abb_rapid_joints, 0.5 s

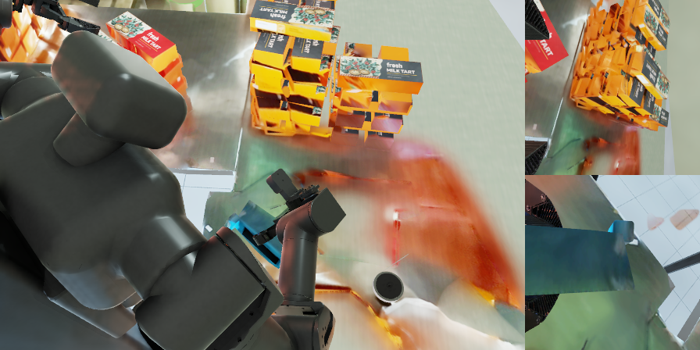R joints -16 -18 41 -89 33 33 84, 289 -30 79, -33 43 -84, 94 11 -31, 64. L joints 30 37 77 -122 13 49 -92, 269 541 489, 71 -41 -57, -51 -86 -2, 105. Camera -30 -362 1115, 37 39 -85, 73 -68 0
T_ROB_R: MoveAbsJ [-15.5,-18.0,40.9,-89.2,33.0,33.4,84.4], vmax, fine, tool0;
T_ROB_R: g_MoveTo 64.0;
T_ROB_L: MoveAbsJ [30.1,37.3,77.1,-122.3,12.7,49.2,-91.7], vmax, fine, tool0;
T_ROB_L: g_MoveTo 105.2;

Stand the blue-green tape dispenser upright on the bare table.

T_ROB_R: MoveAbsJ [-17.1,-16.5,37.9,-84.5,22.5,46.8,85.6], vmax, fine, tool0;
T_ROB_R: g_MoveTo 22.8;
